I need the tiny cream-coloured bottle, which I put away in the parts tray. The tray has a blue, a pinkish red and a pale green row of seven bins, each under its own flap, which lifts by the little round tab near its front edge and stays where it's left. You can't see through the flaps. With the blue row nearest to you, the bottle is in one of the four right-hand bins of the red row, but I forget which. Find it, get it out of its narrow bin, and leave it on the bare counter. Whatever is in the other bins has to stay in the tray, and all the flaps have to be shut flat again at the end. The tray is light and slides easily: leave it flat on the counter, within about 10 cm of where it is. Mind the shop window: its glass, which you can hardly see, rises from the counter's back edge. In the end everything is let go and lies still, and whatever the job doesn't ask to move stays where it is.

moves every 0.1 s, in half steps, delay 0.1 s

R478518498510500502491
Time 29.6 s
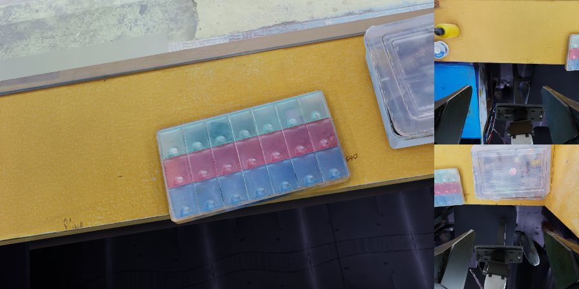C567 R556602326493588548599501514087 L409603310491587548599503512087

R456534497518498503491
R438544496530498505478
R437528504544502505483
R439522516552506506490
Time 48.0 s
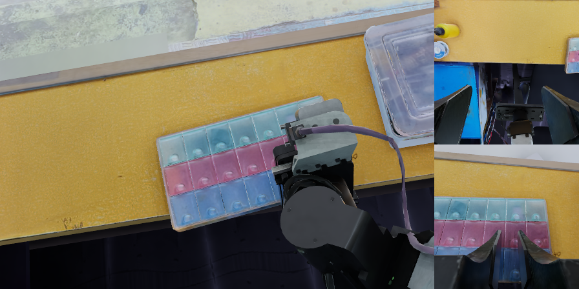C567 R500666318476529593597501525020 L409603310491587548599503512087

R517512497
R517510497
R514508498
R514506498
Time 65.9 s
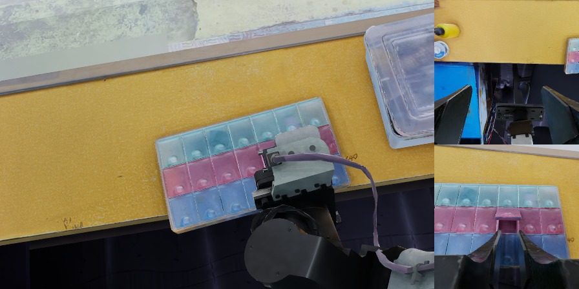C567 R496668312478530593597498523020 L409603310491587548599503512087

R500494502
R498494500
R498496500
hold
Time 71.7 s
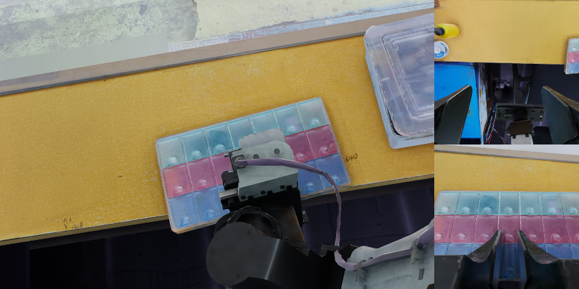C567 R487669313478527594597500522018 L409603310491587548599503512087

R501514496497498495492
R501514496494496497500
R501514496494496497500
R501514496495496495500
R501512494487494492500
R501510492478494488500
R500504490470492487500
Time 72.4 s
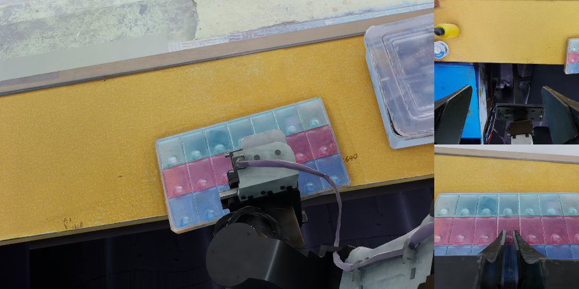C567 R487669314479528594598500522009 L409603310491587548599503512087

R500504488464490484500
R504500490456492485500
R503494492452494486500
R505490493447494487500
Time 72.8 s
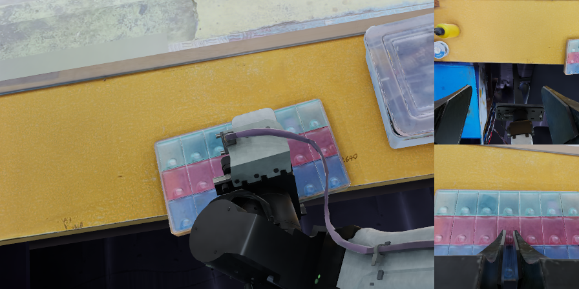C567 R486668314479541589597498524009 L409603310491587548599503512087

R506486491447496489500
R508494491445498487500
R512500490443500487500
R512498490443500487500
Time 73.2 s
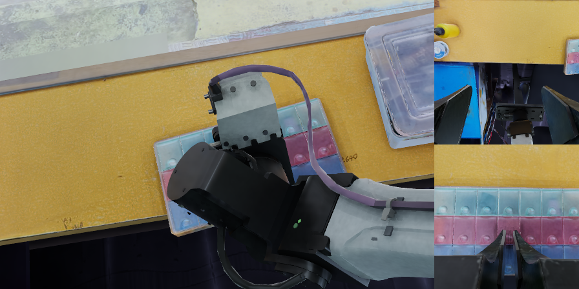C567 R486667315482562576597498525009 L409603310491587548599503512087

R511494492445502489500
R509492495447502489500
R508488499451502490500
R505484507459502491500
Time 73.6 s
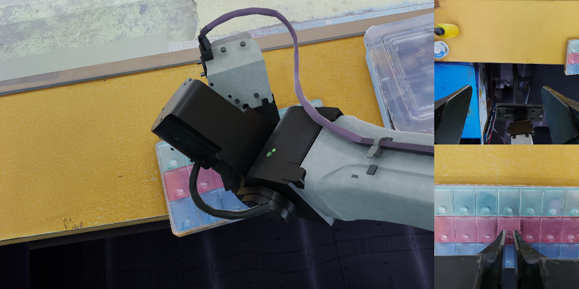C567 R486666316487580559597498525009 L409603310491587548599503512087

R500480512466502494500
R502478512476502496512
R504478515486502498512
R507456509506508503510
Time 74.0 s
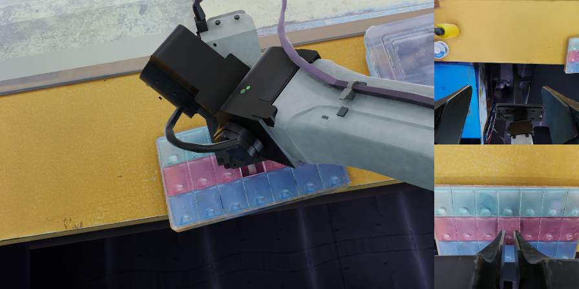C567 R486665319491588547597498522015 L409603310491587548599503512087

R512440504521512508500
R507438493529512511500
R504438487534510514500
R492446485538508518500
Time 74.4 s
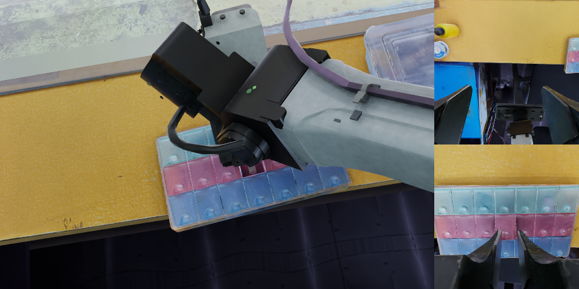C567 R487661317491585552598498521020 L409603310491587548599503512087

R487452490537508520500
R489456490545508524500
R489454490554508527500
R487458494560508532500
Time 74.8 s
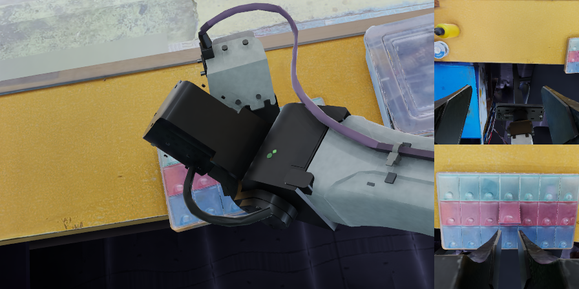C567 R487661310486575564597498523020 L409603310491587548599503512087

R481456503563510535500
R479466517564510531500
R478474525564508527500
R477468529562508532500
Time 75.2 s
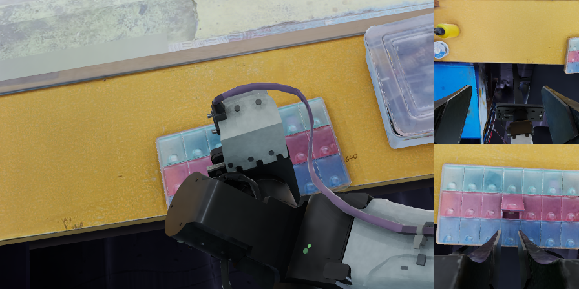C567 R487664307481559578597498526020 L409603310491587548599503512087

R477466531559508534500
R483468528546508528500
R486468524535508522500
R491466521525508518500
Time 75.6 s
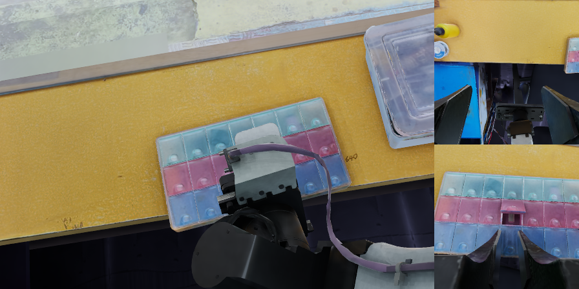C567 R487667308477538589597498526020 L409603310491587548599503512087

R493474515520508513500
R500482512515506509500
R503488509512506504500
R505490509512504504500
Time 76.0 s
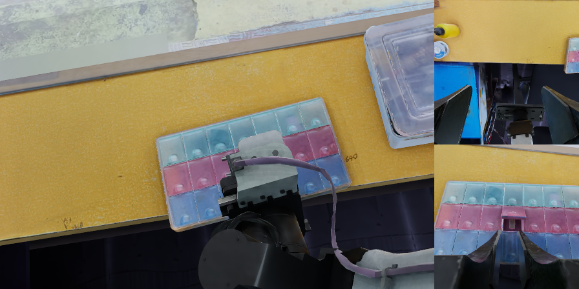C567 R487667309477533591597499525020 L409603310491587548599503512087

R505494507510504502500
R505492507510504504500
R501486506509504506500
R499484506507504505500
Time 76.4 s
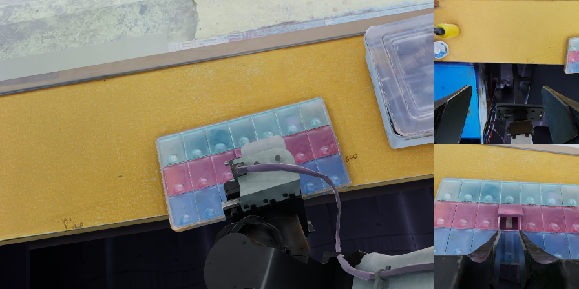C567 R488669310477531592597498525020 L409603310491587548599503512087

R499484506505504505500
R499484506506504503500
R499484506506504503500
R499484504506504503500
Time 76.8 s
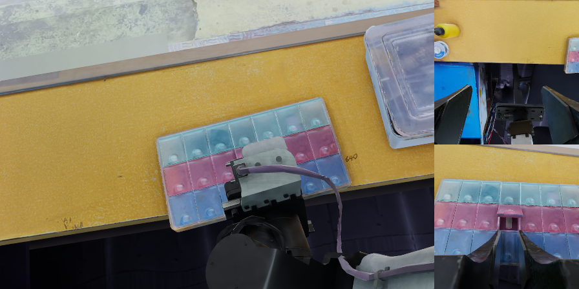C567 R488669310477531592597497525020 L409603310491587548599503512087

R497486504503502505500
R498490502
R496492501
R498492502
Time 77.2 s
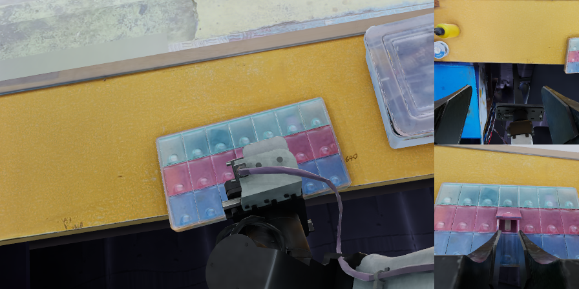C567 R488668310478529593597498524020 L409603310491587548599503512087

R498494502
R498494502
R498494502
R498494502
R498496500
hold
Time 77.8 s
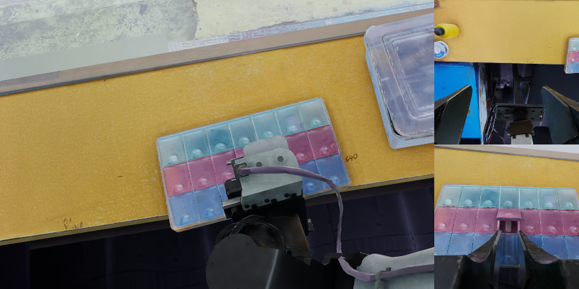C567 R488667310478529593597498524020 L409603310491587548599503512087

hold
hold
R498514512501500494490
R498526526500498490490
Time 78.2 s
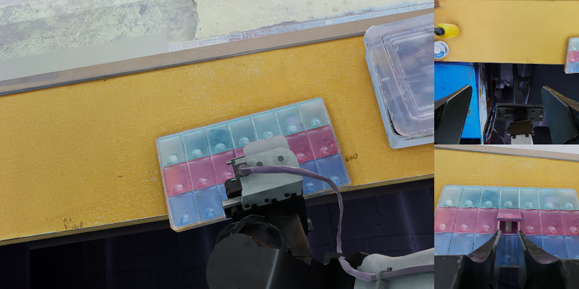C567 R488667310478528593597499524018 L409603310491587548599503512087

R491524529486498490493
R485518530471496491500
R478496521458494495500
R484486512448494496500
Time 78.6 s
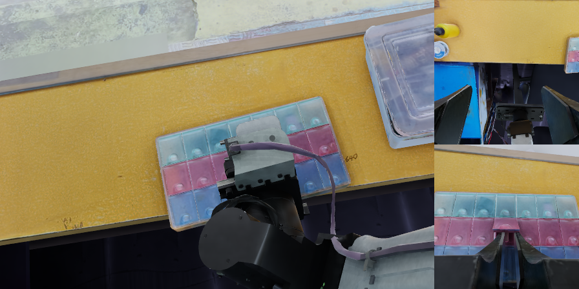C567 R487667316480533592598497522011 L409603310491587548599503512087

R498496502440494492500
R507512493436496485500
R518540479437496479500
R522552467441496478500
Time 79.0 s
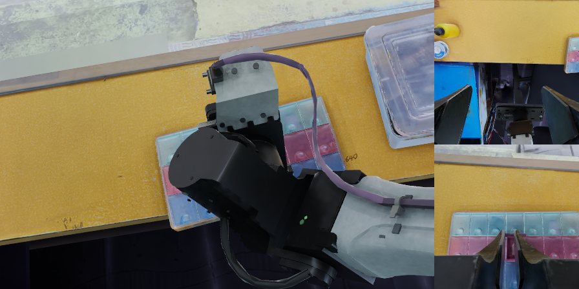C567 R483659321480552583598503522011 L409603310491587548599503512087

R522558463447496479500
R522556467448498481500
R520550467442498480500
R519542461436500481500
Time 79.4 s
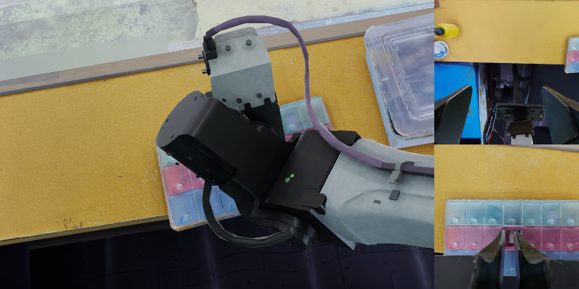C567 R485661320483568571597501523011 L409603310491587548599503512087

R508528477441502488500
R502522488448504494500
R503524492458504495500
R509540481467502493500
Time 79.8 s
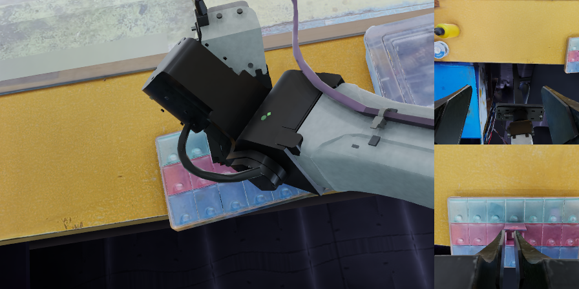C567 R483659322484579559598505521011 L409603310491587548599503512087

R515550472473500490500
R517554470478498488500
R517554472482500487500
R521556473482498487500
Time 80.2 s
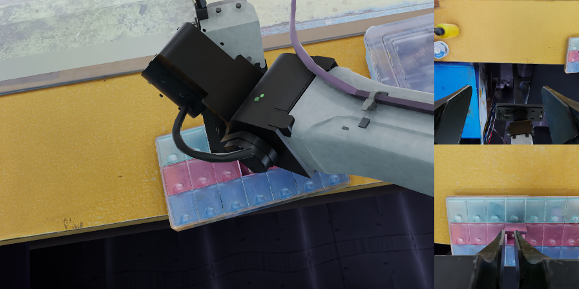C567 R483661321484582555598504521011 L409603310491587548599503512087

R523560473484498485500
R523564471484498485500
R520560475484498485500
R513550480487498490500
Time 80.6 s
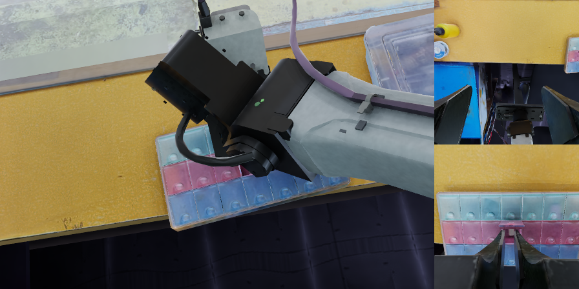C567 R485665320487584553598501521011 L409603310491587548599503512087

R511540484489498492500
R509536483489498492500
R509534485489498492500
R509532485489498492500
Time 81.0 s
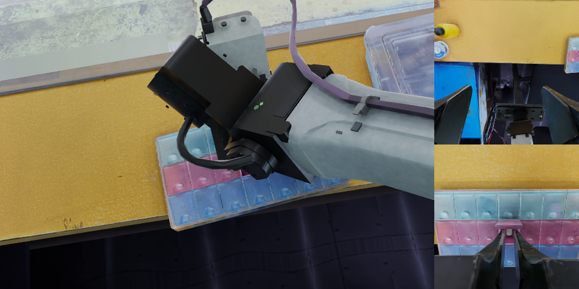C567 R486665320488584553598501521011 L409603310491587548599503512087

R509534485489498492500
R507530485491498494500
R506522487492498497500
R504510490
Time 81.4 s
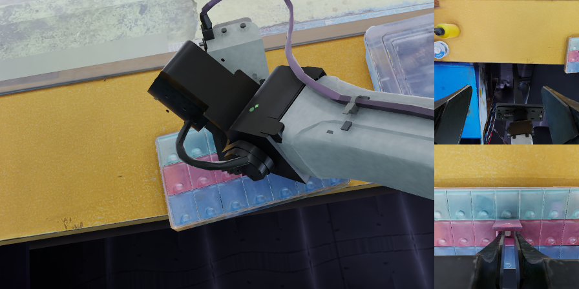C567 R487669319490586551598499521011 L409603310491587548599503512087

R499504496
hold
hold
hold
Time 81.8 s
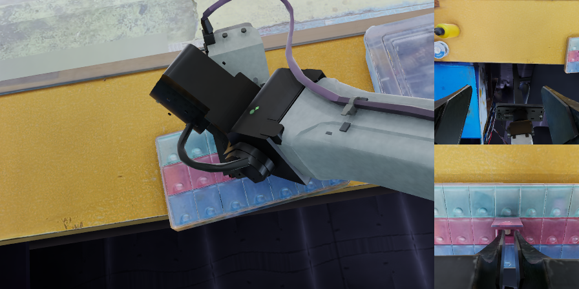C567 R487670318490586549598499522011 L409603310491587548599503512087

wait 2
R494506501
R487512504502498502500
R489510504
R489510504
R491510503
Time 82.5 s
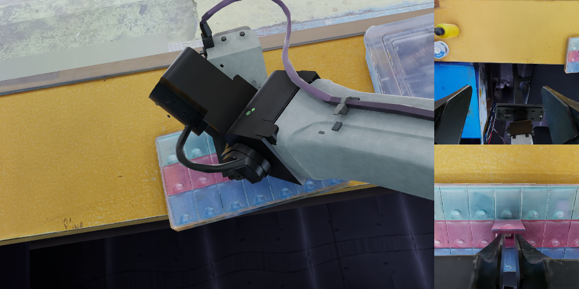C567 R486672318490587549598499522011 L409603310491587548599503512087

R494514501
R496518501
R496516499502498500500
R496514499
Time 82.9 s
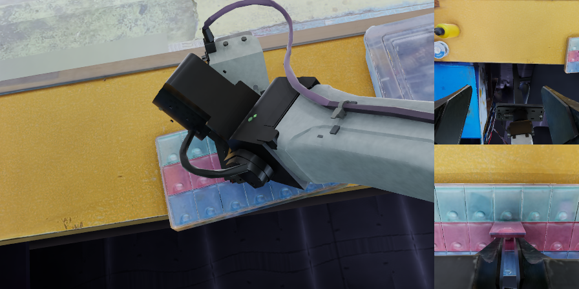C567 R487674318490587549598499522011 L409603310491587548599503512087

R496508501
R496504501
R496502501
hold
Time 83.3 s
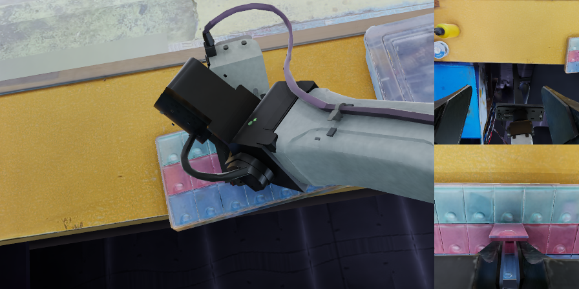C567 R486675318489587549597499522011 L409603310491587548599503512087

hold
hold
hold
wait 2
R500500502500502500495
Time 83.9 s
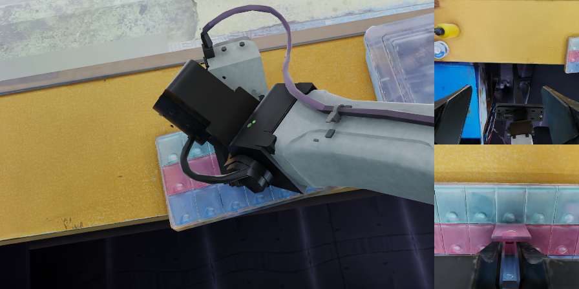C567 R486676317489587549597499523011 L409603310491587548599503512087

R502500502500502500495
hold
hold
hold
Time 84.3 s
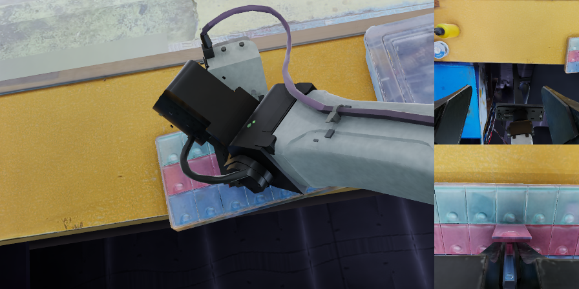C567 R486676317489586549597499523007 L409603310491587548599503512087

hold
R504470499
R507442497
R507420497
R502400498504504503500
R505392505507500507500
R517400507507494507500
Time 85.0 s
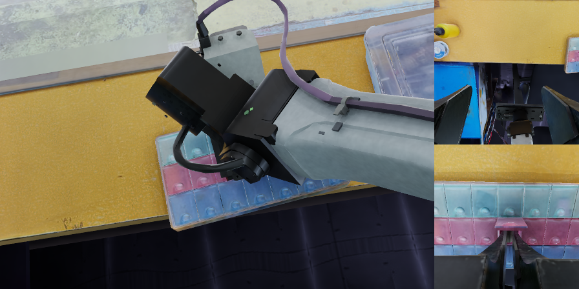C567 R486669318489587549597499523007 L409603310491587548599503512087

R549436510503494505500
R573466514
R571488510
R573496510500494500500
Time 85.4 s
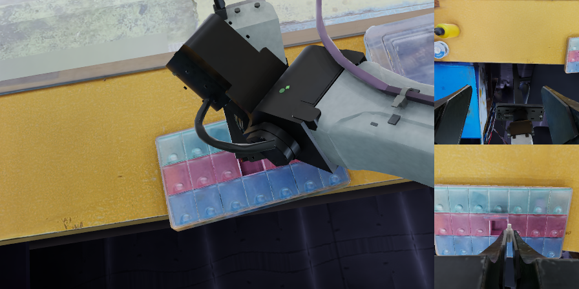C567 R492661320488585551597500523007 L409603310491587548599503512087

R564490517501490504500
R546480518505492507500
R549478524507492509500
R550482527509490510500
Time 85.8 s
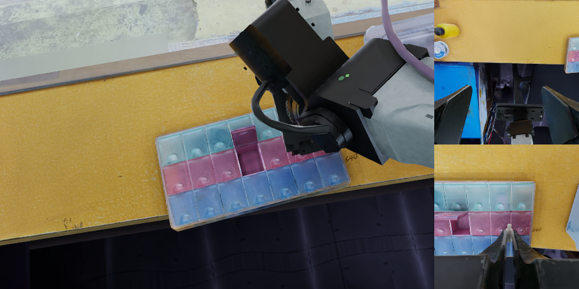C567 R505664322490586549597497523007 L409603310491587548599503512087

R543484521507492509500
R548486528511496510500
R545484536512498512500
R543486533512500512500
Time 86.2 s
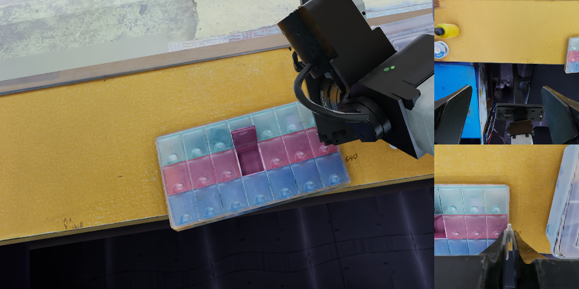C567 R515665325490586550598498522007 L409603310491587548599503512087

R524500524509498510500
R498512510507492507500
R491522503503490507500
R491524503501492506500
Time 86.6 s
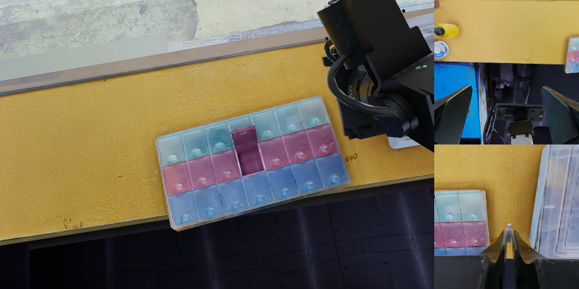C567 R520668327491585551598498520007 L409603310491587548599503512087

R491516507501494506500
R493512505501496506500
R495510503501496506500
R496512501
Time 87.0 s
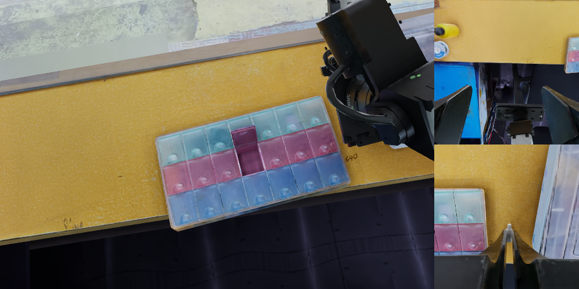C567 R520672327491586550598498522007 L409603310491587548599503512087

R498514500499498504500
R498512500
R498512500499498504500
R496508499
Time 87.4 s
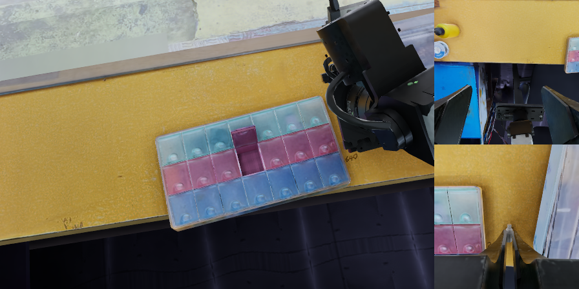C567 R520675326491587549597497522007 L409603310491587548599503512087

R496504501
R495498503501498506500
R493496505501498506500
R495496503
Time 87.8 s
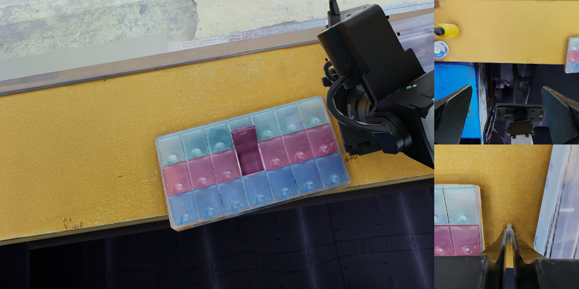C567 R520676325491587549597497522007 L409603310491587548599503512087

R495496503
R495496503
R498498502
hold
